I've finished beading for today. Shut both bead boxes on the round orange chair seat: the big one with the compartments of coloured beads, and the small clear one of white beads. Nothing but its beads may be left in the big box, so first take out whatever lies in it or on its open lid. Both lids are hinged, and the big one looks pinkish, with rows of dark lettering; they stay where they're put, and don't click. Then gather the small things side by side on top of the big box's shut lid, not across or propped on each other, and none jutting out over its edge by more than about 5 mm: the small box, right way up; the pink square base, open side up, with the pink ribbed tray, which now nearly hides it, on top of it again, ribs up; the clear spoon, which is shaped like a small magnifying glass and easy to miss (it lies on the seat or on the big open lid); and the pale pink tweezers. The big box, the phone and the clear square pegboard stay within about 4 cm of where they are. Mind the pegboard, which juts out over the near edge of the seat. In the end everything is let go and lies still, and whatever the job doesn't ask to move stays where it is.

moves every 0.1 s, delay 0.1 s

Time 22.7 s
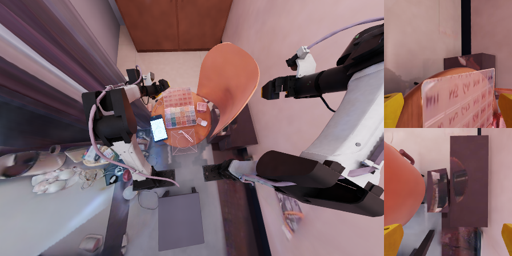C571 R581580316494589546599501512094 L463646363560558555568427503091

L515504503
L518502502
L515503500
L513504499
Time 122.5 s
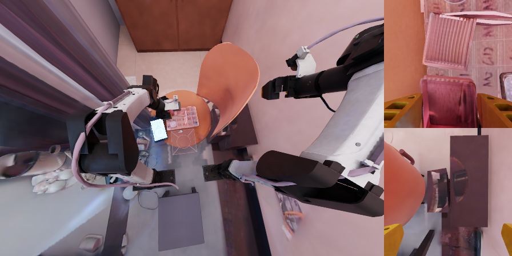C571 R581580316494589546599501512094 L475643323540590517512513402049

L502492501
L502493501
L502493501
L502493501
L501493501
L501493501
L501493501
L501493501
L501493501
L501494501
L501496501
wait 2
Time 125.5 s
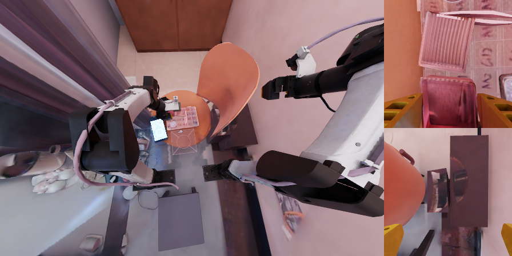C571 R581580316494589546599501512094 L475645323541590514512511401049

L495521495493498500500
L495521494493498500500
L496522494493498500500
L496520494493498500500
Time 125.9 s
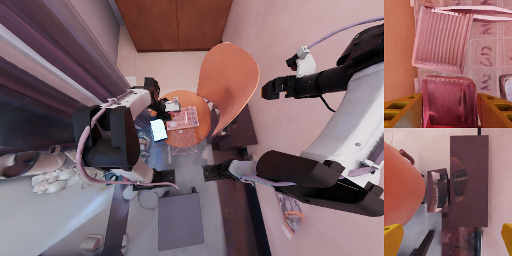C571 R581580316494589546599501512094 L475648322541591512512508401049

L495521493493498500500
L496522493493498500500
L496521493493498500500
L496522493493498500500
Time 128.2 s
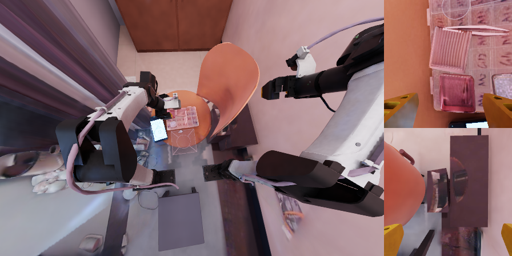C571 R581580316494589546599501512094 L479633323541589518507516402065

L529510509489508514510
L521520509489505514505
L510526506492502511500
L502529504494500508500
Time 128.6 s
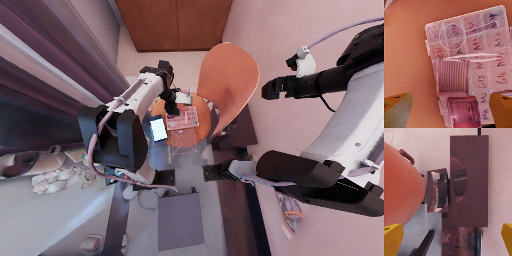C571 R581580316494589546599501512094 L489632326534594507495509401074

L498530501494499506500
L499529501495499505500
L500526501496499505500
L501525500496499504500
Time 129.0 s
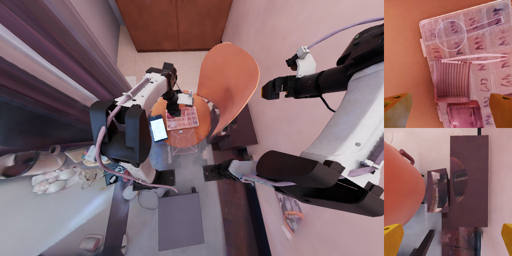C571 R581580316494589546599501512094 L489636327531595505495507400074

L500527499496499504500
L500528498495499504500
L500528496494499504500
L499527495494499504500
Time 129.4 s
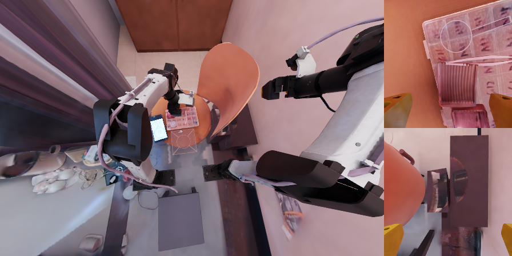C571 R581580316494589546599501512094 L490638328531595505494507400074

L499524495495499504500
L498521495495499504500
L498521494495499504500
L498521494495499504500
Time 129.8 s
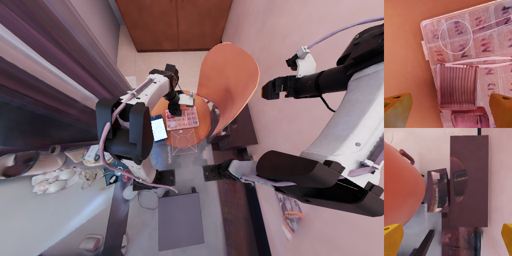C571 R581580316494589546599501512094 L490639328531595505494507400074

L498521494495499504500
L498521494495499504500
L498521494495499503500
L498519494495499503500
L498513495496499502500
L499508497
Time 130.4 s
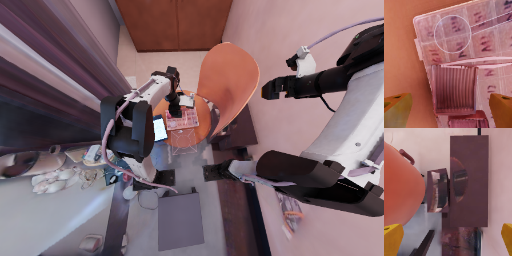C571 R581580316494589546599501512094 L489642327529596503494505400074

L499507497
L499507497
L499507497
L499507497
L499507497
L499505497
L500503498
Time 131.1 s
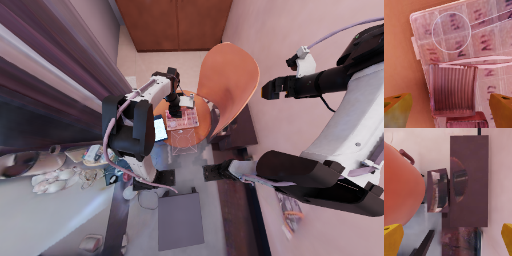C571 R581580316494589546599501512094 L489644327528596501494503400074

hold
hold
hold
hold
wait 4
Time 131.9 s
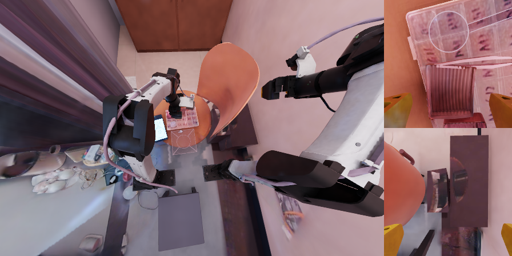C571 R581580316494589546599501512094 L489644326528596501495502400074

hold
L500503500499499500500
L500506499498498501500
L500506499
L500506500498499500500
L500507500
L500506501
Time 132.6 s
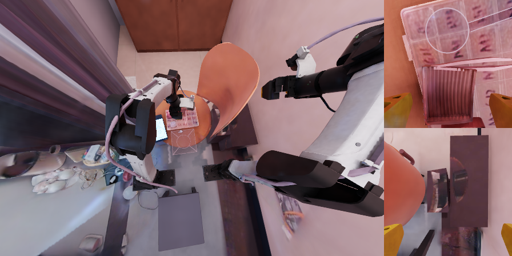C571 R581580316494589546599501512094 L489647326527596499496500400074

L499505500499500500500
L499506500498500500500
L499506501
L500506501
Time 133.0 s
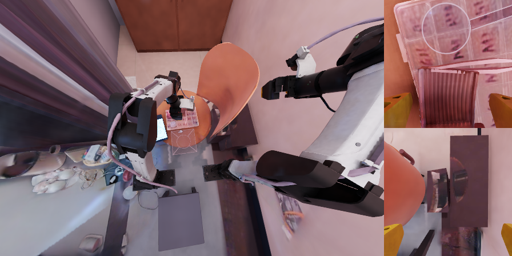C571 R581580316494589546599501512094 L489650325526596497496498400074

L500505502499500500500
L500503502
L500505501
L500506502499500500500
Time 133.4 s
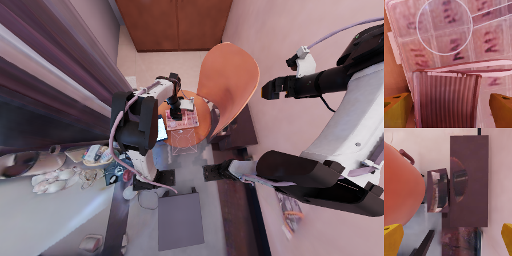C571 R581580316494589546599501512094 L489651325526596496496497400074

L500506502
L500500500500500500500
hold
L500499500
L500498500
L499497500
L499497500
L499496500
L499495501
L499494501
L499493502
L499492502
L499492502
L499490503
L499488503
L499488504502500500495
L499488504502500500495
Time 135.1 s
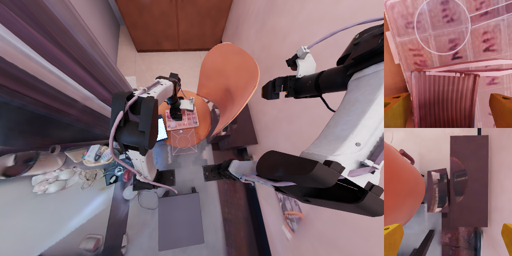C571 R581580316494589546599501512094 L489651325526596495496496400072

L499489504502500499492
L499489504502500499492
L500489504502500499492
L499489504502500499492
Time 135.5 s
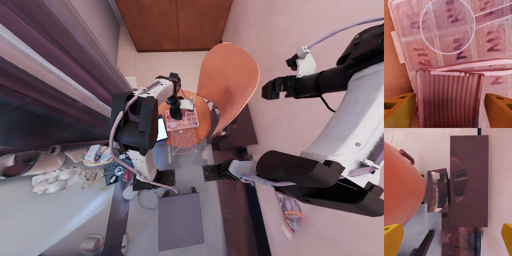C571 R581580316494589546599501512094 L489651325526596495496496400062

L499489504502500499492
L499489503502500499492
L499490503502500499492
L499490503502500499492
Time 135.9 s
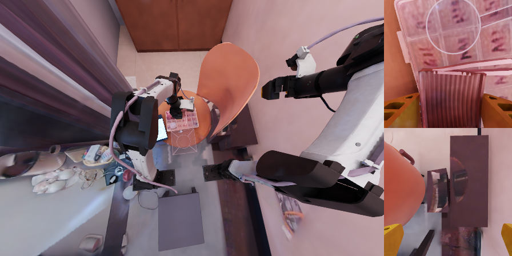C571 R581580316494589546599501512094 L489651325526596495496496400050

L499490503502500499492
L499490503502500499492
L499490503502500499495
L499490503502500499495
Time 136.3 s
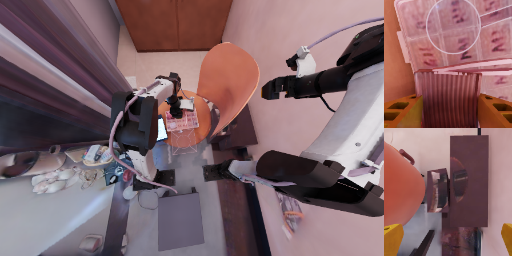C571 R581580316494589546599501512094 L489651325526596495496496400047

L500468503506500499506
L501447504511500498500
L490441505512497497500
L478448504509493498500
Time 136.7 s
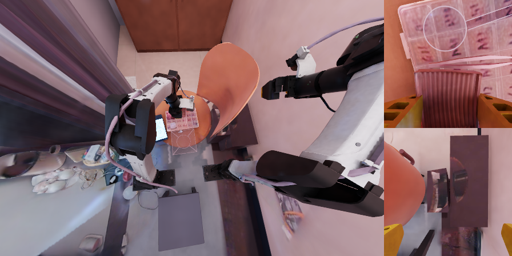C571 R581580316494589546599501512094 L489640324527596500496501400047

L466475500502489499500
L463495499498488500500
L468504497496489500500
L480512495496493500500
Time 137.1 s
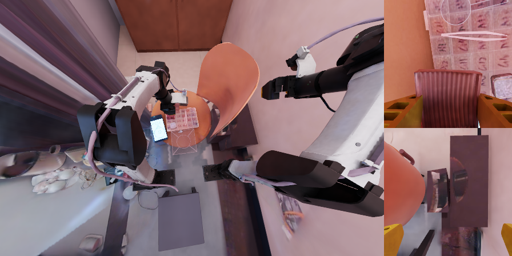C571 R581580316494589546599501512094 L478634324527596504508502400047

L490518494497496500500
L496521494
L497519497
L496517498
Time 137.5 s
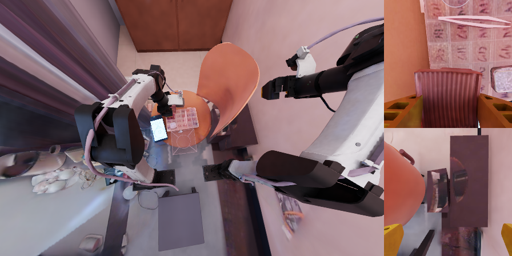C571 R581580316494589546599501512094 L476638323527596503510500400047

L496517498
L496518498
L496519498
L496520497
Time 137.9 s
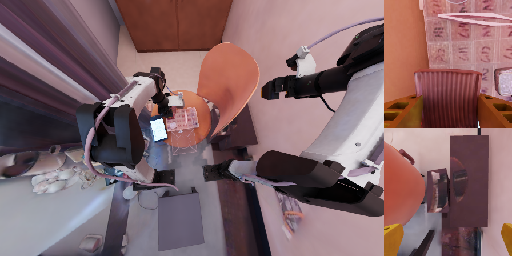C571 R581580316494589546599501512094 L475640323527596504510501400047

L496519497497499500500
L496517496497499500500
L497515497497499500500
L497513497497499499500
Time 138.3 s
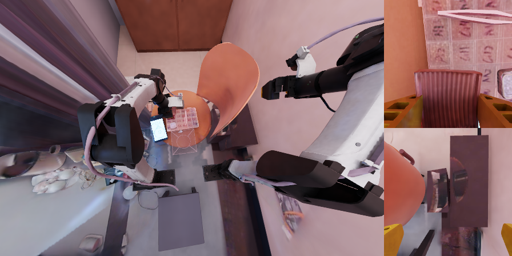C571 R581580316494589546599501512094 L475642323527596504510501401047

L497513498497499499500
L497513498497499500500
L498513497497499500500
L498512498
L498512497
L498512498
L498512498
L498512498
L498512498
L498512498
L498510498
L498507498
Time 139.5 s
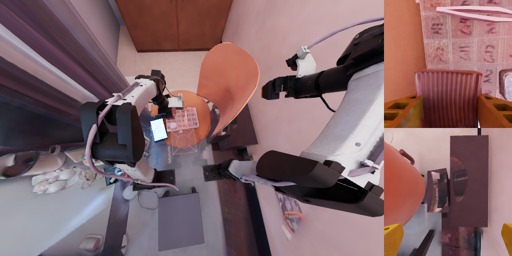C571 R581580316494589546599501512094 L475644322527596502510499401047

L499503499
hold
hold
L500504499
L500507499
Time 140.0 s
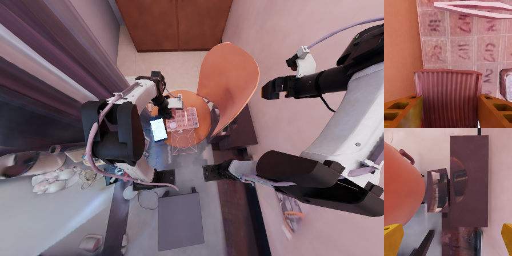C571 R581580316494589546599501512094 L474645322527596502511499401047

L501507499
L501508499
L501508499
L501507499
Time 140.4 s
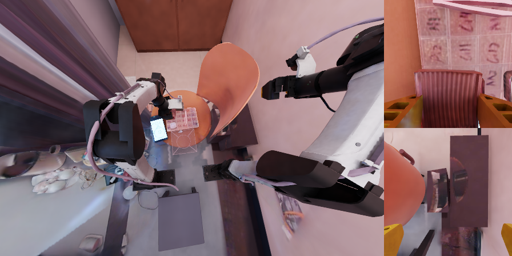C571 R581580316494589546599501512094 L474647322527596502511500401047

L500500500
hold
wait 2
L500499501501500500514
L500497501501500500507
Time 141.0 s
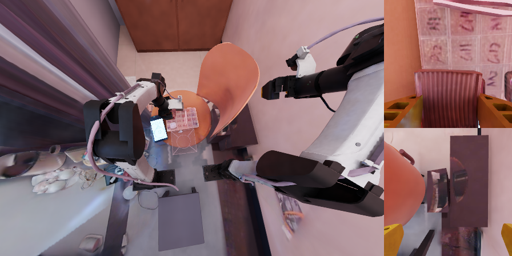C571 R581580316494589546599501512094 L474647322527596502511500401051

L500497500501500500512
L500497501501500500507
L500497501501500500506
L500497501
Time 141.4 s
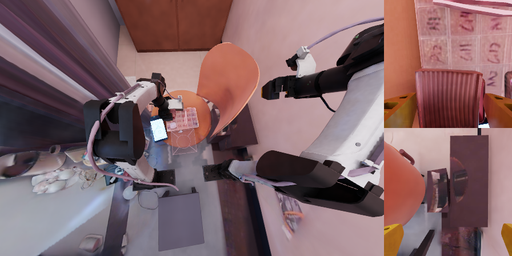C571 R581580316494589546599501512094 L474647322527596502511500401063

L500497501
L500497501
L500479501506500500500
L500460501510500499500
L505449493510500501500
L511446485508500503500
L517458477502500506500
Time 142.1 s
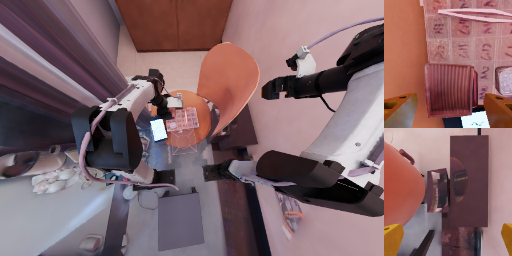C571 R581580316494589546599501512094 L475636321526596509512506401063

L520470474498500508500
L518476478498499508500
L510480490501498506500
L508479494503498505500
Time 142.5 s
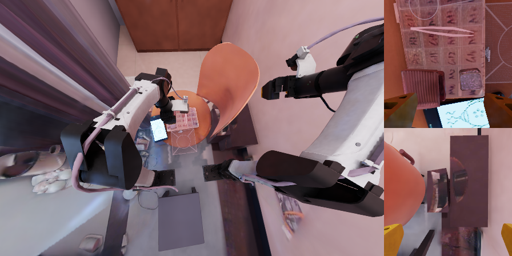C571 R581580316494589546599501512094 L481631311520598501510499401063

L508478495503499505500
L509478493503500505500
L509478496504500504500
L507480497505500503500
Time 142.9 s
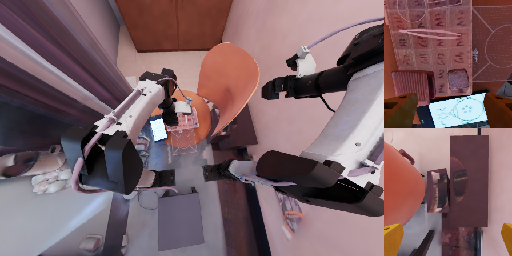C571 R581580316494589546599501512094 L483629307516599498511496401063

L506481498505500503500
L506481497504500503500
L506481497504500502500
L507481498504500502500
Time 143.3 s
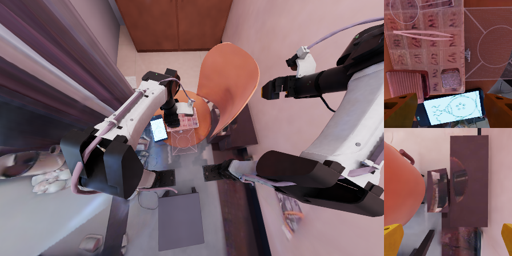C571 R581580316494589546599501512094 L484627305513599496511495401063

L506482500505500502500
L505484502506500501500
L503485503506501501500
L502486503505501500500
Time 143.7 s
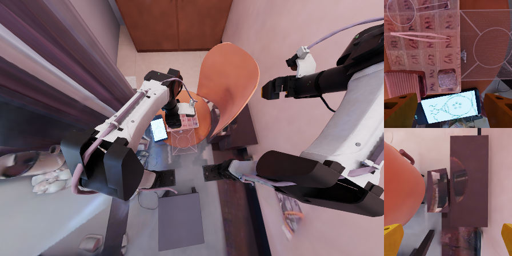C571 R581580316494589546599501512094 L485626304512599496512494401063

L502486503505501500500
L502486503505501500500
L503486503505501500500
L502486503505501500500
L502486503505501500500
L502486503505501500500
L502486503505501500500
L502486503505501500500
L502488503505501500500
L502493502503501501500
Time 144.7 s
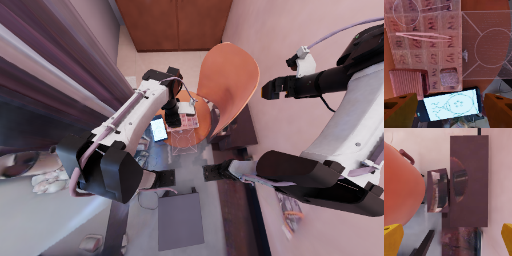C571 R581580316494589546599501512094 L485623305513599500512498401063

L501498501
hold
hold
hold
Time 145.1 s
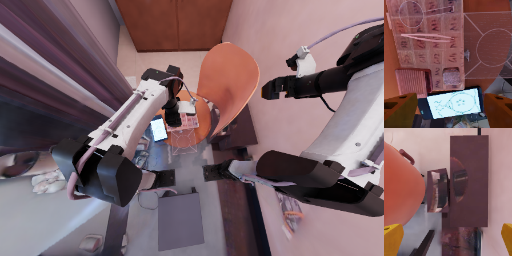C571 R581580316494589546599501512094 L485623305512599501511499401063

hold
hold
hold
hold
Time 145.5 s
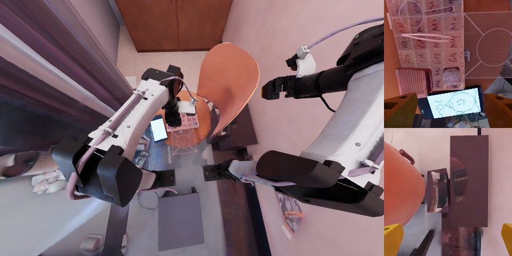C571 R581580316494589546599501512094 L486622305512599501511499401063

hold
hold
hold
hold
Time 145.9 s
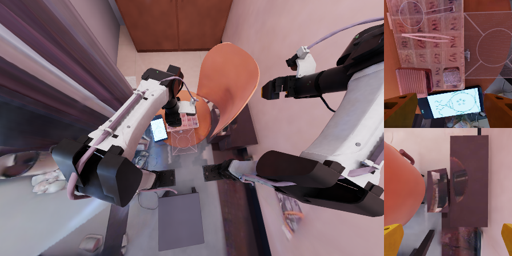C571 R581580316494589546599501512094 L486622305512599501511500401063

hold
hold
hold
hold
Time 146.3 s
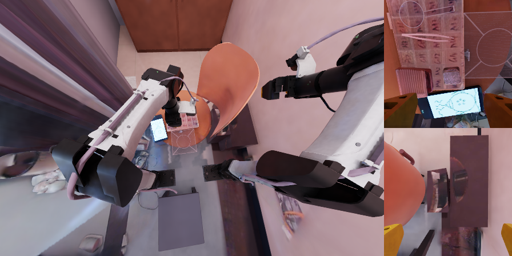C571 R581580316494589546599501512094 L486622305512599501511500401063

done
